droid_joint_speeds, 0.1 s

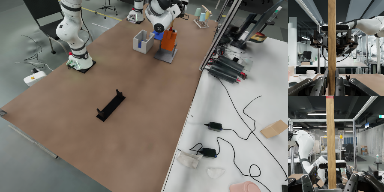R joints 21 23 5 -95 108 109 -124, 592 4 483, -1 99 13, 100 1 0, 66. L joints 1 34 -33 -99 -104 114 139, 594 4 400, 2 -98 20, -100 -2 0, 17. Camera 854 -1140 861, -21 54 -82, 89 45 7

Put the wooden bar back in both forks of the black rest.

[0.00, -0.01, 0.00, -0.01, 0.00, 0.00, -0.01, 0.25, 0.01, 0.02, -0.01, 0.01, 0.00, -0.06, -0.01, 1.00]
